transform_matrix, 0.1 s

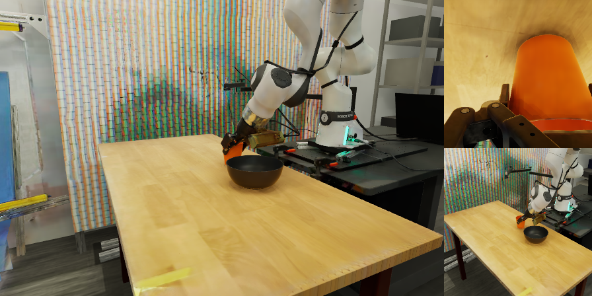R 463 -33 52, 11 -63 -77, 98 18 0, 75. Camera 951 869 319, -43 -87 -24, -90 44 0
matrix: -0.137 0.984 0.111 0.463 0.759 0.177 -0.627 -0.033 -0.636 -0.001 -0.771 0.052; gripper: 0.075

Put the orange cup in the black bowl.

matrix: -0.136 0.984 0.112 0.468 0.751 0.176 -0.636 -0.035 -0.646 -0.003 -0.763 0.049; gripper: 0.035
